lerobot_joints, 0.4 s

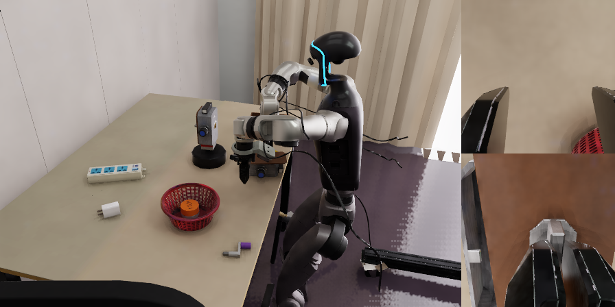R joints -107 -29 95 -2 3 -26 70, 206 26 87, -2 -1 -100, -30 95 -1, 7. L joints -106 84 -105 -6 2 -46 -63, 226 202 99, -2 -3 -100, -29 96 -2, 46. Camera -97 1120 756, 32 -80 -51, -93 -37 0
{"right_j1.pos": -106.8, "right_j2.pos": -28.6, "right_j3.pos": 94.7, "right_j4.pos": -2.0, "right_j5.pos": 2.8, "right_j6.pos": -26.5, "right_j7.pos": 70.5, "right_grip.pos": 9, "left_j1.pos": -105.6, "left_j2.pos": 83.6, "left_j3.pos": -105.4, "left_j4.pos": -6.2, "left_j5.pos": 1.6, "left_j6.pos": -45.9, "left_j7.pos": -62.5, "left_grip.pos": 56}

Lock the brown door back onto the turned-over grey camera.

{"right_j1.pos": -106.5, "right_j2.pos": -28.9, "right_j3.pos": 95.0, "right_j4.pos": 1.7, "right_j5.pos": 2.7, "right_j6.pos": -29.3, "right_j7.pos": 70.8, "right_grip.pos": 0, "left_j1.pos": -105.6, "left_j2.pos": 83.6, "left_j3.pos": -105.4, "left_j4.pos": -6.2, "left_j5.pos": 1.6, "left_j6.pos": -45.9, "left_j7.pos": -62.6, "left_grip.pos": 55}
